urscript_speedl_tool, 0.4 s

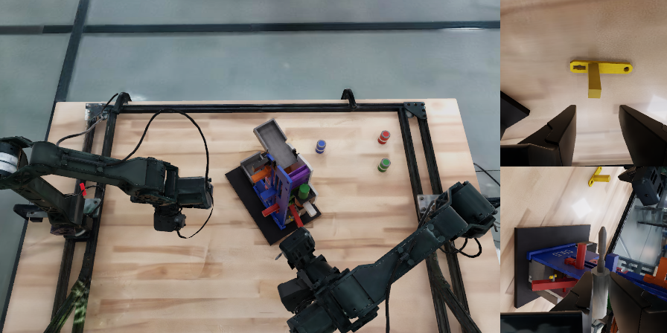R 75 835 209, -47 59 66, -41 -81 42, 11. L -186 944 375, 6 94 35, -99 2 11, 30. Camera 1041, -1 90 43, 100 1 0

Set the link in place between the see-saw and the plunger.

speedl(in_tool([0.000, 0.000, 0.000, 0.00, 0.00, 0.00]), a=5) # right
rq_move(255) # right
speedl(in_tool([-0.003, 0.001, 0.006, -0.02, 0.00, 0.07]), a=5) # left
rq_move(159) # left
